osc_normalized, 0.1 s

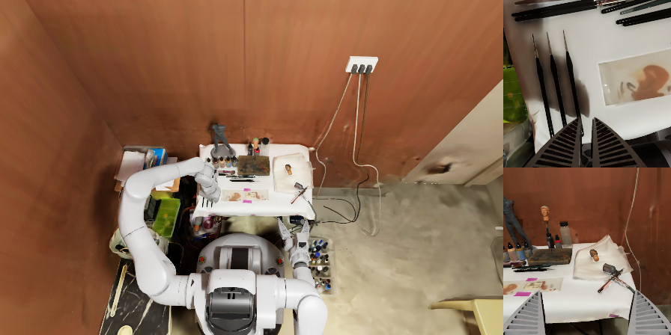R 355 -247 154, 93 3 -38, 1 -100 -5, 119. L 504 151 40, 7 0 -100, -18 -98 -1, 14. Camera -115 -44 1391, 52 0 -85, 2 -100 2

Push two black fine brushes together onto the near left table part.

[0.000, 0.000, 0.000, 0.000, 0.000, 0.000, -0.98, 0.075, -0.053, 0.012, 0.016, -0.010, -0.178, 0.69]
